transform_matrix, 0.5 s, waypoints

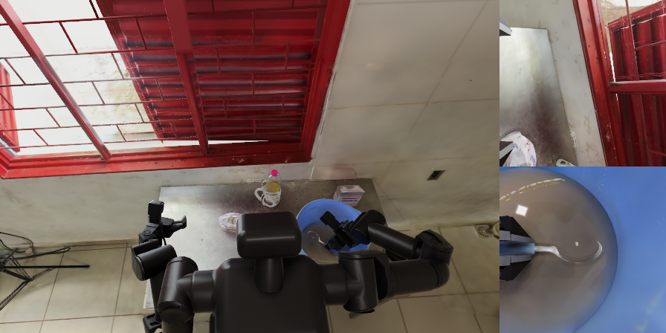R 287 -318 40, 10 28 -96, 69 -71 -14, 15. L 359 342 289, 79 -19 -58, -24 -97 -1, 107. Camera -173 47 1392, 56 -2 -83, -5 -100 -1
right matrix: 0.719 0.688 0.098 0.287 0.645 -0.713 0.276 -0.318 0.259 -0.135 -0.956 0.040; gripper: 0.015
left matrix: 0.557 -0.242 0.794 0.359 -0.147 -0.970 -0.193 0.342 0.817 -0.010 -0.576 0.289; gripper: 0.107

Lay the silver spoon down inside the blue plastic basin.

right matrix: 0.716 0.690 0.100 0.287 0.645 -0.710 0.283 -0.315 0.266 -0.138 -0.954 0.041; gripper: 0.000
